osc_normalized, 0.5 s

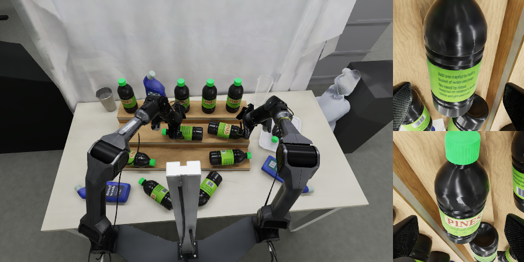R 391 -244 173, 24 45 -86, -95 31 -10, 85. L 403 4 173, 14 -36 -92, 97 -12 20, 90. Camera -159 -22 976, 56 -4 -83, -6 -100 0

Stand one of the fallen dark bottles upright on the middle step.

[0.000, 0.000, 0.000, 0.000, 0.000, 0.000, -0.74, 0.025, -0.046, -0.180, 0.002, 0.006, -0.009, -0.80]
